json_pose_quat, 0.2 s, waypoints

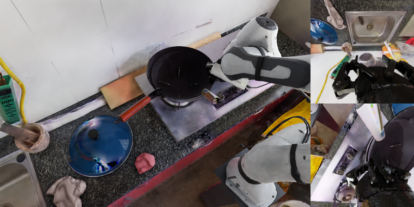R 376 -516 232, 21 15 -97, 78 57 26, 4. L 349 511 412, 48 0 -88, 0 100 0, 88. Camera 51 -23 971, 42 -26 -87, -53 -85 0
{"right": {"position": [0.376, -0.516, 0.232], "rotation": [0.058, 0.447, 0.885, 0.115], "gripper": 0.004}, "left": {"position": [0.349, 0.511, 0.412], "rotation": [0.249, -0.002, 0.969, 0.000], "gripper": 0.088}}

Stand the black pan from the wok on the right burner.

{"right": {"position": [0.376, -0.516, 0.253], "rotation": [0.061, 0.448, 0.884, 0.122], "gripper": 0.001}}
